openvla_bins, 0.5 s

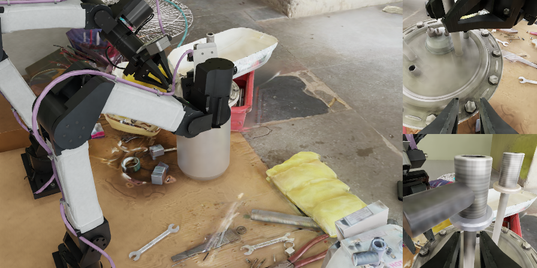R -7 -139 1169, -19 -53 83, 98 -15 13, 17. L -81 -122 1214, 71 70 -2, -53 51 -68, 19. Camera 859, 0 -82 -58

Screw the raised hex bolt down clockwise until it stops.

128 128 128 128 128 128 0 127 126 128 127 71 84 55
